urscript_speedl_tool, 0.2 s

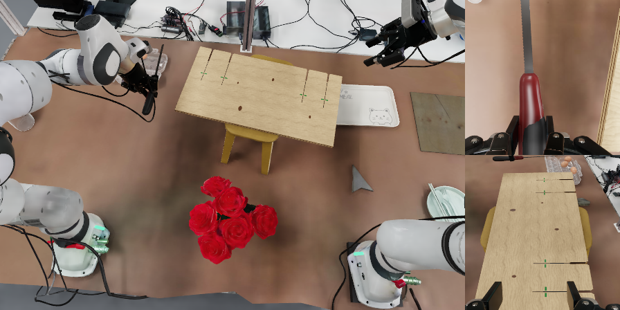R 407 688 672, -62 77 16, 24 0 97, 70. L -278 927 698, 25 96 7, 97 -25 -8, 30. Camera 1196, 2 90 44, 100 -2 0

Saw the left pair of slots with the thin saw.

speedl(in_tool([0.000, 0.000, 0.000, 0.00, 0.00, 0.00]), a=5) # right
rq_move(52) # right
speedl(in_tool([0.036, 0.104, -0.057, -0.33, -0.07, -0.32]), a=5) # left
rq_move(255) # left
